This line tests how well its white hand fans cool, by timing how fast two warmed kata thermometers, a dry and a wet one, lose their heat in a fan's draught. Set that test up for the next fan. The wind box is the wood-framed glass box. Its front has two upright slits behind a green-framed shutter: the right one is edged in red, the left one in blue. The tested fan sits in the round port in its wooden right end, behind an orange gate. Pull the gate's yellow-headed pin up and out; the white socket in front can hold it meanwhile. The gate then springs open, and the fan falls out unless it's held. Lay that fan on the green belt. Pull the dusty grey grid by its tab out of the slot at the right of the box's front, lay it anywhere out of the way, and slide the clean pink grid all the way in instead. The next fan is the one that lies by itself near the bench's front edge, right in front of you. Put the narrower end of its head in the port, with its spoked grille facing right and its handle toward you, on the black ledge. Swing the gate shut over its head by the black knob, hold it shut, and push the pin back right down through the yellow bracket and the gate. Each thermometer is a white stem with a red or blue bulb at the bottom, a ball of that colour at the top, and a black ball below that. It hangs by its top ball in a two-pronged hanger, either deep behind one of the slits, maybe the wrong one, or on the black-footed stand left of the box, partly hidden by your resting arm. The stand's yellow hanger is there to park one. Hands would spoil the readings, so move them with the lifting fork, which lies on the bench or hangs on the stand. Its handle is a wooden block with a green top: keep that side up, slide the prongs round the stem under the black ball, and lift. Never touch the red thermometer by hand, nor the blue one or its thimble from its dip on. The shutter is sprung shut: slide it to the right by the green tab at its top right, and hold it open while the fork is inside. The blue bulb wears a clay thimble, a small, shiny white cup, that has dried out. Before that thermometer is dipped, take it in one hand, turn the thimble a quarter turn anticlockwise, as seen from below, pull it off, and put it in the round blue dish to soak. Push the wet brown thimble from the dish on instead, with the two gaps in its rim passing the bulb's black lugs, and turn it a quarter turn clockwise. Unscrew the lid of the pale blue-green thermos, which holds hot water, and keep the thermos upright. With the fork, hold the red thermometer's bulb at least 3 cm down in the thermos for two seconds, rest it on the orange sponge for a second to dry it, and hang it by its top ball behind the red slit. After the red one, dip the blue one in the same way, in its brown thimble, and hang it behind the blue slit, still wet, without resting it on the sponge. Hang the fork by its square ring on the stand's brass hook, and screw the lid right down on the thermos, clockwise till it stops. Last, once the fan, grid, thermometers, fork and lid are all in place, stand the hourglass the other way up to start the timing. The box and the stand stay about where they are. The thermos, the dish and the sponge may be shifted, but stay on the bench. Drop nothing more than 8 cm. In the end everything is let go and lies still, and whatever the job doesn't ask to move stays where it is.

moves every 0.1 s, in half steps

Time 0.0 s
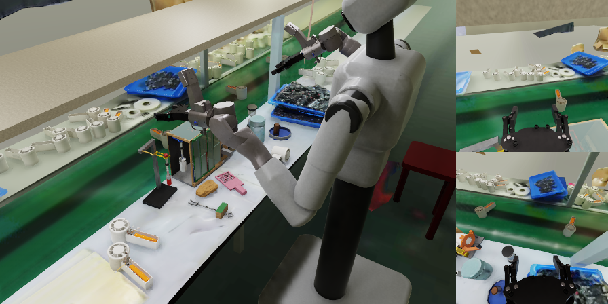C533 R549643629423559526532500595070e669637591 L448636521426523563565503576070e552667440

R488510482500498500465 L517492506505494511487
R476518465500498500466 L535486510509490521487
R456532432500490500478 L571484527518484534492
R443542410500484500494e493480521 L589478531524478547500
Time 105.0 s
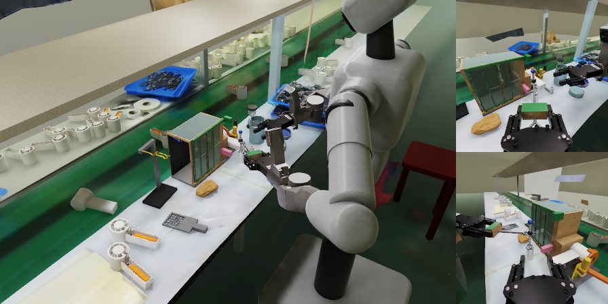C533 R528671540416514448447499585044e646624608 L521668503461517591592499539050e559616375

R525494574529460463500 L512478550496544501490
R511480572525470475500 L494466552496548503490
R503482555518480484500e497480506 L485456555498554504490
R501490522507488491500e498498502 L476454549499548506490
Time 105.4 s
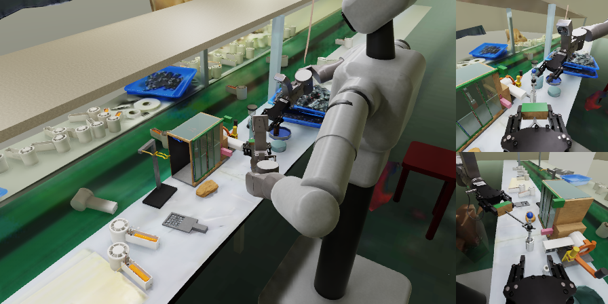C533 R532670553437542435428500570044e648613611 L524661515502520598600497499050e543613379

R497492506 L471456541499540506490
R503500492 L476464531501528504490
R503500492 L477468525504518502490
R503500492 L488482515502510500490
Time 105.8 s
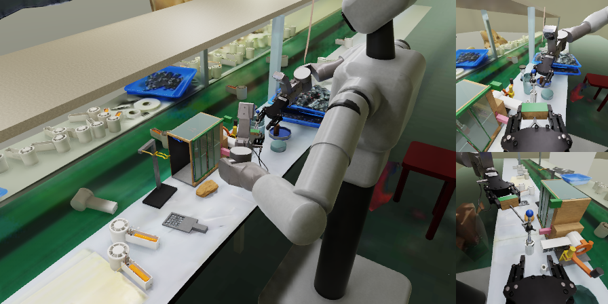C533 R532670554437543435428500569044e648614611 L521656520521520596598499479050e539621384

R503498492 L489490507
R503498492
R503498494
R503498494
R501500494
R501500494
R503498494
R502498496
R502500496
R502500496
R503498494
R503498494
R502500496
R502498496
R503498494
R503498494
R500498496
R501498494
R503498494
R503498494
R500498496
R500498496
R503498494
R503498494
R500498496
R500498496
R503498494
R503498494
R500498496
R500498496
R490504481500496502500
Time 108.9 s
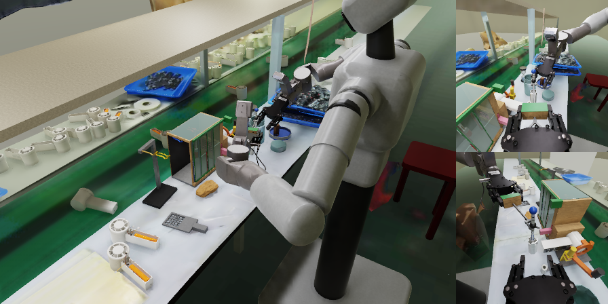C533 R532670554437543435428500569044e648614611 L520655521521520596598499478050e539622384

R480512465500492502500
R475516457500492500500
R475520457500494500500
R477520461
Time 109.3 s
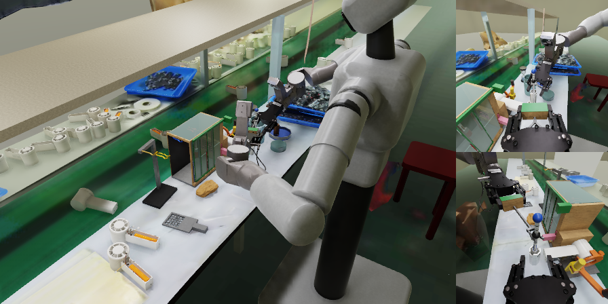C533 R526673547439542432425498566044e641618610 L520655521521520596598499478050e539622384

R480520465
R491512479500498498460
R501506490500498498460
R502502496500498500468
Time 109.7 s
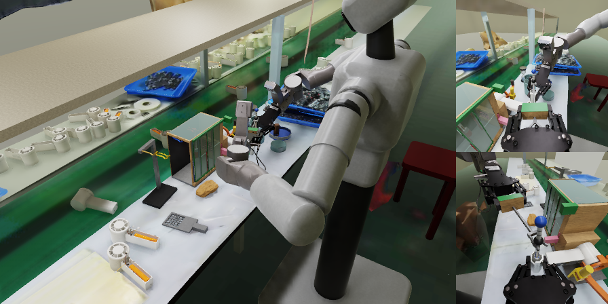C533 R524675544440542432425499566022e637620610 L520655521521520596598499478050e539622384

R502502496500498500478
R502502496500500500478
R502502496500500498478
R504500497
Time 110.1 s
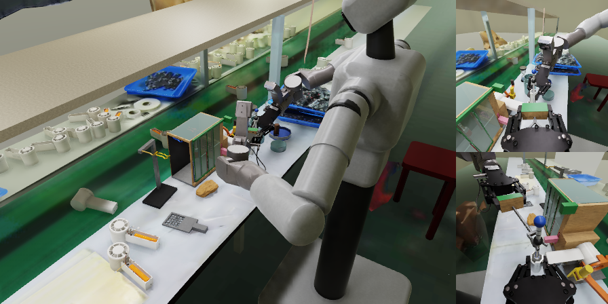C533 R524675544440543432425498566023e637620610 L520655521521520596598499478050e539622384

R505500495
R503500494
R503500494
R503500494
R503500494
R503500494
R502500496
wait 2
L502514500
L502526500
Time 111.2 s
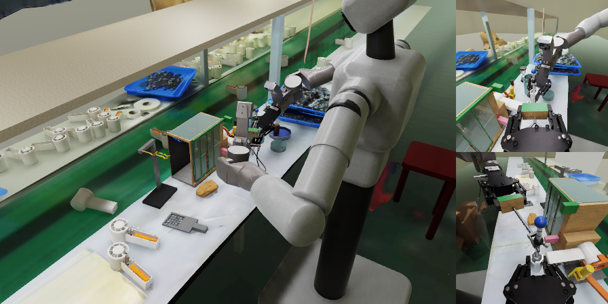C533 R524675543440543432425499566023e637620610 L520656521521519596598499478050e539622384

L495522479
L489510460
L488518454496496501490
L493526457496494500490
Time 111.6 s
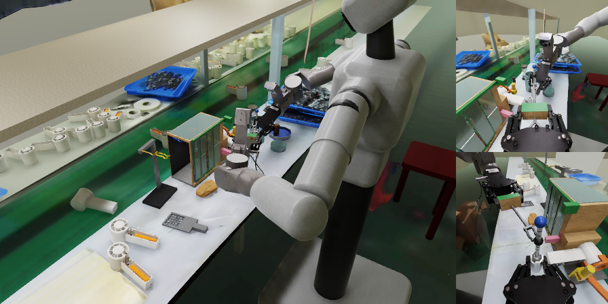C533 R524675543440543432424499566023e637620610 L519658514520518596598500480050e540617382

L500556466494486499490
L503582474494480499490
L511608489484478496490
L508626503472476497490
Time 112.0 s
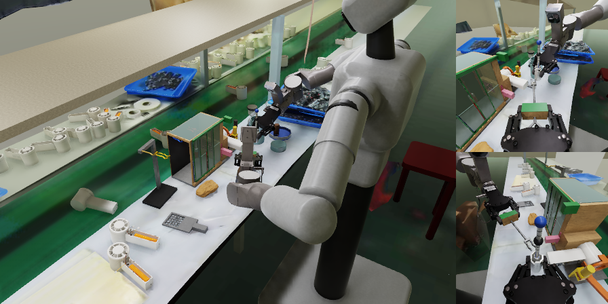C533 R524675543440543432424499566023e637620610 L519676511506527596600500494050e544620381

L503608523474474499490
L499584536480474500490
L505546541502470500490
L505520541520466502490
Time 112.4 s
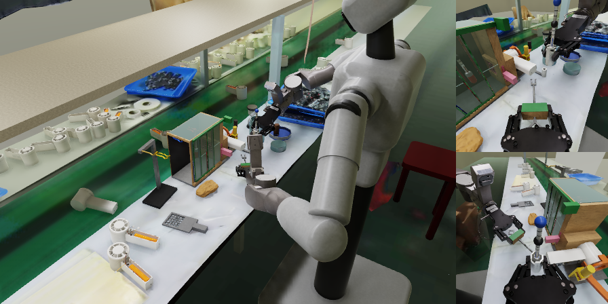C533 R524675543440543432424499566023e637620610 L518690518485533593599502515050e553635385

L506520531524468501490
L507524525522472501490
L506538513512482500490
L507550505504492497490
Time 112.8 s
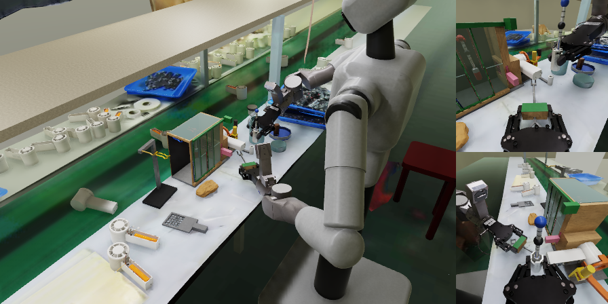C533 R524675543440543432424499566023e637620610 L519693522470520593595500531050e563646391

L500542498
L500530498
L500516500498500500519
L500510500498500500519
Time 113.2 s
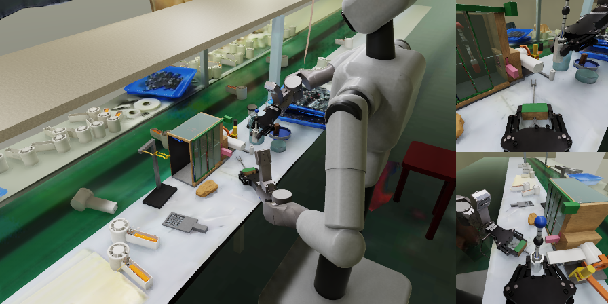C533 R524675543440543432424499566023e637620610 L519699522468520593595499532051e565649393

L500504500500500500516
L502506498
L502506498
L502506498
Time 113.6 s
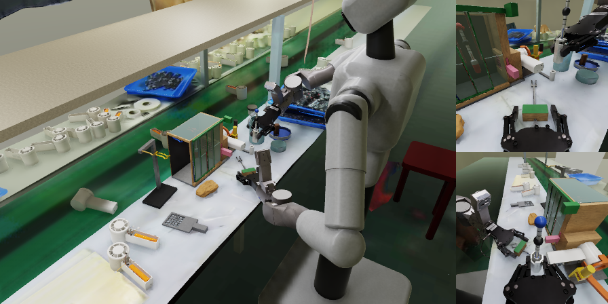C533 R524675543440543432424499566023e637620610 L518699522468519593595499533067e565649393

L502506498
L502506498
L502504498
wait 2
R500500500498492500490 L505478493498502500500
R498500502496484500490 L508454487498504500500
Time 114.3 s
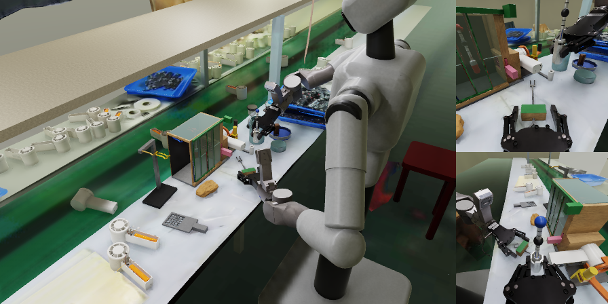C533 R525675543443542430423500563023e636620610 L519698522469520593595499532067e565648392

R493500505498490500490 L505424505496526501500
R493500505 L505410525492546503500
L494392546491562509463
L495392560491572509463
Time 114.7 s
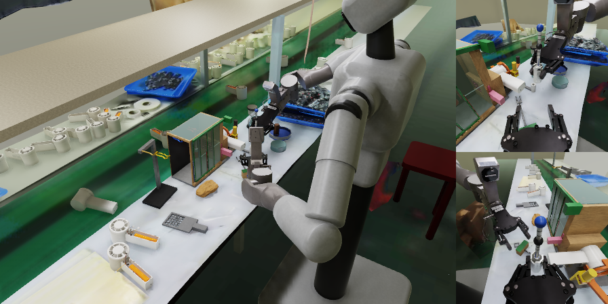C533 R524675543446542427420501560023e634620610 L523683526500526597600498501055e550639389

L484390563491572509475
L480396562491568509493
L481416552495550507500
L483434542497536506500
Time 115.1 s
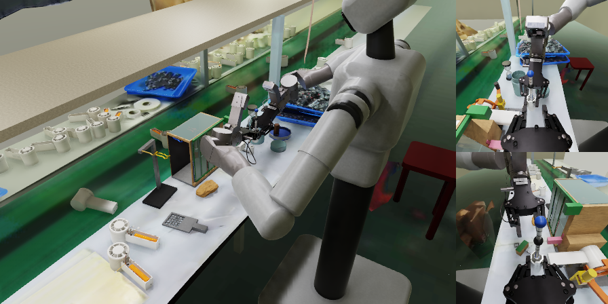C533 R524675543446542427420500560023e634620610 L523663537546534582587499451031e529642407

L491468521498518502500
L490486513
hold
hold
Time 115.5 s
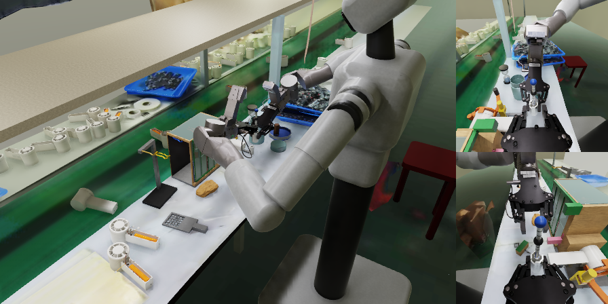C533 R524675543446542427420500560023e634620610 L522660539550534580585500447031e525642413

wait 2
L510508517
L520516535
L527518542
L525516539
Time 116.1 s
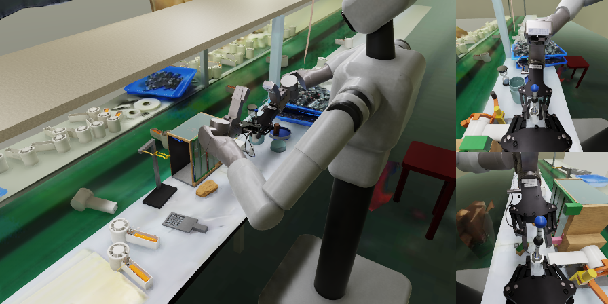C533 R524675543446542427420500560023e634620610 L526663546550534580585500447031e525645416

L513508522500500500469
L505502507500500500469
L498500500500500500482
L498500500500500500495
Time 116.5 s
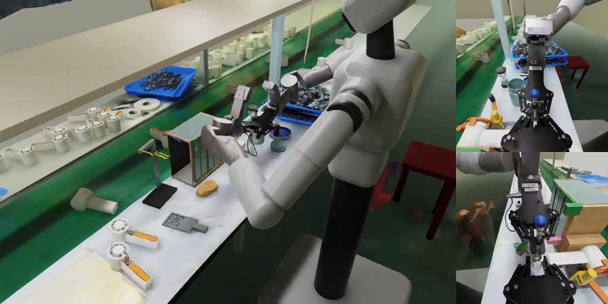C533 R524675543446542427420500560023e634620610 L527664548550534580585500447006e525646418

L498500500500500500495
L498500500500500500495
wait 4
R500500500500506500490 L498500500500496500495
R500500500500512500490 L500500500500492500495
R504500499500522500490 L502500498500488500495
R504502499500528500490 L502500498500486500495
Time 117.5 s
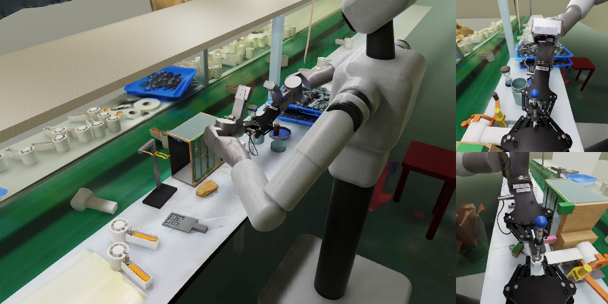C533 R523675544437542435428499570023e638620610 L526664548544534583588500453006e527646416

R506502497498528498490 L504502497500486500495
R504502497498528498490 L504502497500484500495
R504502497500528500490 L504502497500484500495
R506502497500530500490 L504502497500484498495
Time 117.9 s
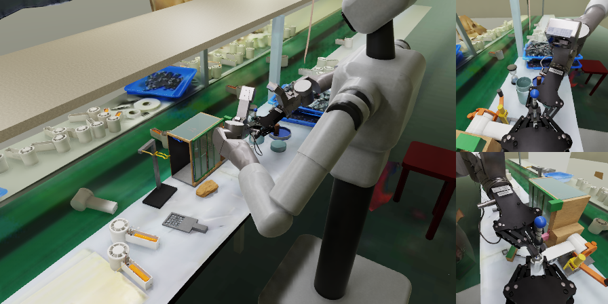C533 R523675545424542451445499584023e642621609 L526664548534534588593501464006e530648412

R506502497498530498490 L504502497500484498495
R507502495498528498490 L504502497498484500495
R504502497498528500490 L502502496498484500495
R502502496498530500490 L502502496500484500495
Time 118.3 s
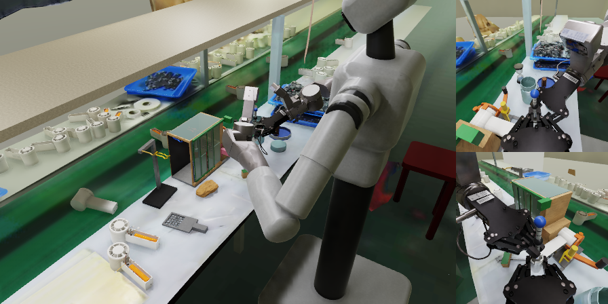C533 R523674545414541469466500594023e644624608 L526663549523534591597501476006e534649410

R505504495500530498490 L502504496500484498495
R505504495500528498490e496540481 L502504496498484498495
R504504497498528500490e493544479 L502504496498484500495
R502502496498530500490 L502502496500484500495
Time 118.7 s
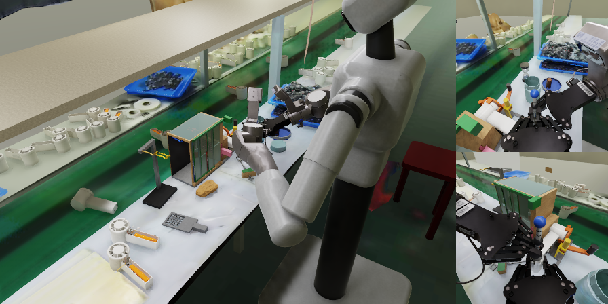C533 R523675545410542489487500599023e642631605 L526664548512534593599500487006e539651408

R502502496500530500490 L500502498500484500495
R502502496498530500490 L500502498498484500495
R502502496498524500490 L500502498498486500495
R500502496500518500490 L500500498500488500495
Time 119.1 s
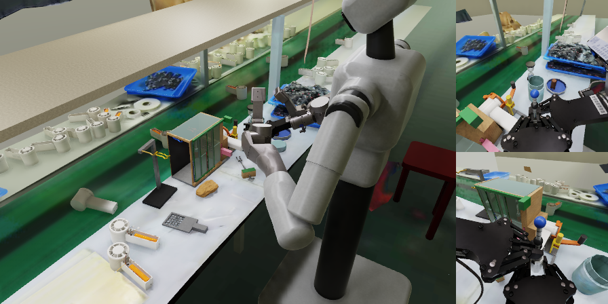C533 R523675546409542507507500600023e637639600 L526664548502534594600500498006e543653407

R500506496500508500490 L500500498500494500495
R500514496
R502512498
R502516498
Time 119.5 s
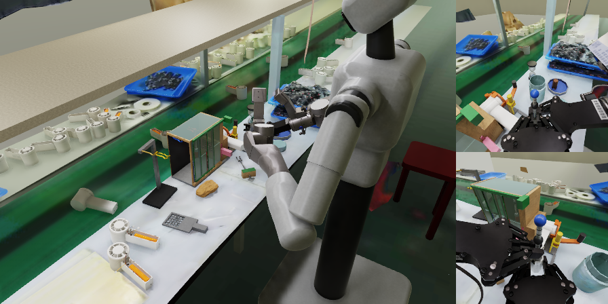C533 R523676546409541509510500600023e636641599 L525664548501534594600500499006e544653407

R502518498
R502516498
R504510499
R502506498
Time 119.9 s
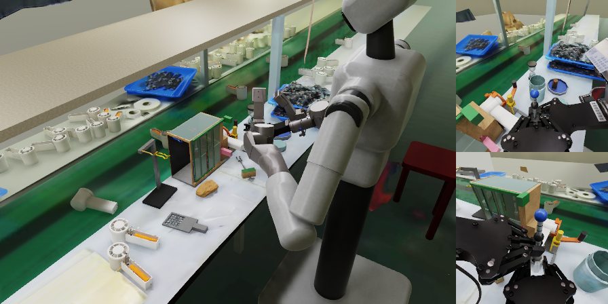C533 R523678545409541508509500600023e637642598 L525664548501534594600500499006e544653407

R502506498
R502506498
R502504498
R502504498
R502504498
R502504498
R502504500
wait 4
R502522498
R502542498
R504550500
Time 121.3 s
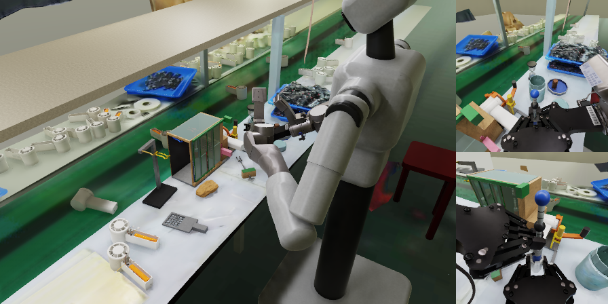C533 R523683546409541508509500600023e637642598 L526664548501534594600500499006e544653407

R504544500
R523522513500502500490
R541502523500504500490
R573488543500508500490
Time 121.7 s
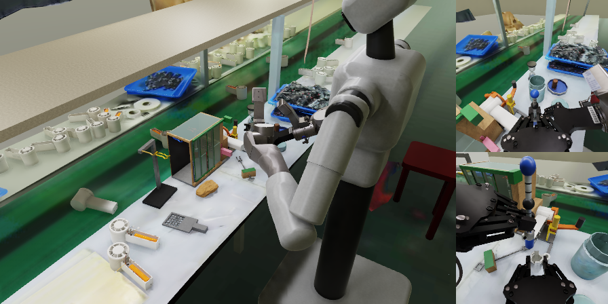C533 R529686550409541511512500599023e643639599 L526664548501534594600500499006e544653407

R597482559500510502490
R612484574500512500490
R614484585500514500490e605404515
R600486603502516502490e592396509
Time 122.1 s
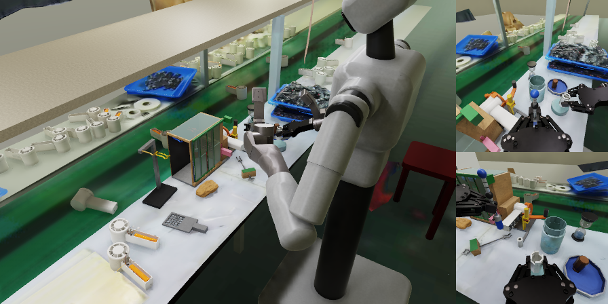C533 R551682566410539519521501598023e661623603 L526664548501534594600500499006e544653407

R588492616502518502490
R553492622502504496490
R527496622501492490490
R507500606504492497490
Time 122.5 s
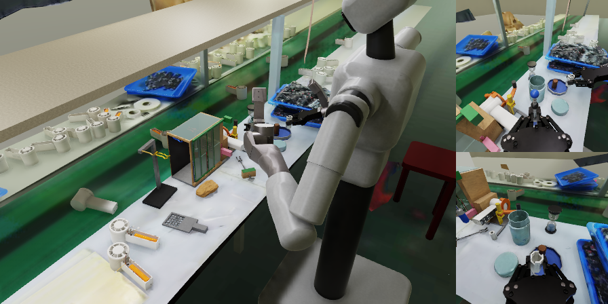C533 R561683588411542519521502598023e671603604 L526664548501534594600500499006e544653407

R499516576504492500490
R498538536
R498548518
R496532498
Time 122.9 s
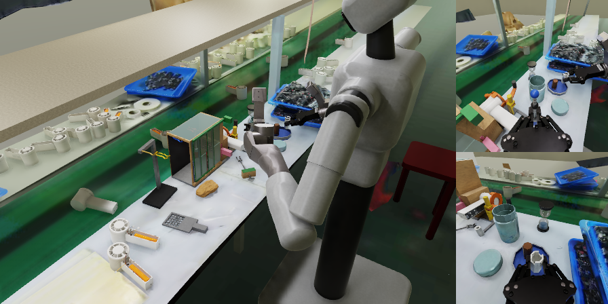C533 R560690595411542516518500598023e671604604 L526664548501534594600500499006e544653407

R498512498
hold
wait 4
R498514500
R498530502
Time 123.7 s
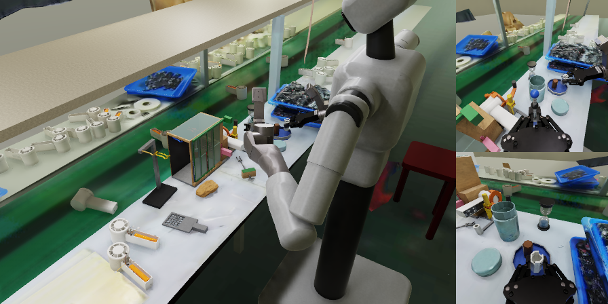C533 R560692595410541517518500598023e670606604 L526664548501534594600500499006e544653407

R500530500
R502524498
R502512498500500498514
R502506498500500498513
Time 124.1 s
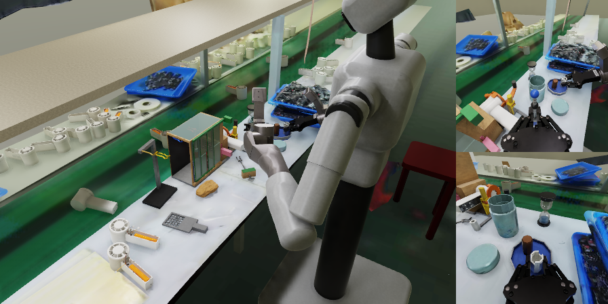C533 R560696595411542517519500598028e669609604 L526664548501534594600500499006e544653407

R500500498500500500511
hold
hold
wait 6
R514486498
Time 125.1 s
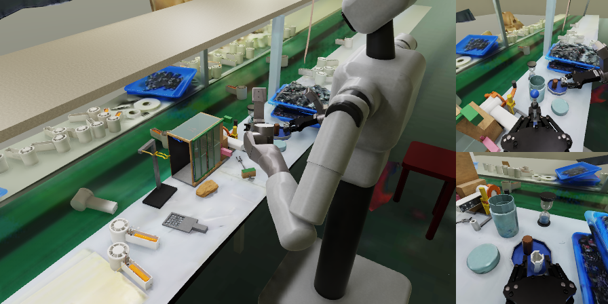C533 R560695595411542517518500598034e669608604 L526664548501534594600500499006e544653407

R529472496
R531464498503494494500
R525460497505488489500
R504458500511476477500
